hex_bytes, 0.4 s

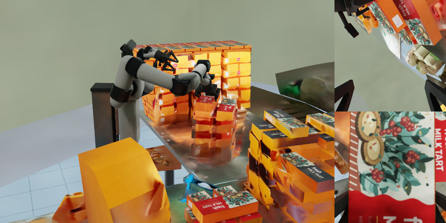R 230 636 1949, 15 88 46, 95 1 -32, 87. L 46 487 2138, 84 47 -26, -19 72 67, 89. Base. Camera 1009, 0 34 94, 100 0 0

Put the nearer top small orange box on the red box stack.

A4771E9258297DA7AE7CF800800800800800800024800800800
